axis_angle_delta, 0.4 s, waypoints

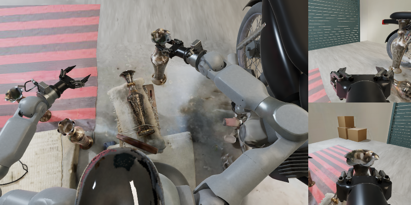R 705 -107 661, 67 64 -37, 69 -72 -1, 48. L 630 288 553, 79 -54 -29, -57 -82 0, 96. Camera 43 -43 1472, 40 -3 -92, -3 -100 1

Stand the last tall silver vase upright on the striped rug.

right position: 0.6 8.4 10.1; rotation: 0.36 -0.87 0.34 1.5; gripper: 0.6
left position: 0.7 -8.8 9.0; rotation: -0.34 -0.30 -0.89 5.0; gripper: 9.7
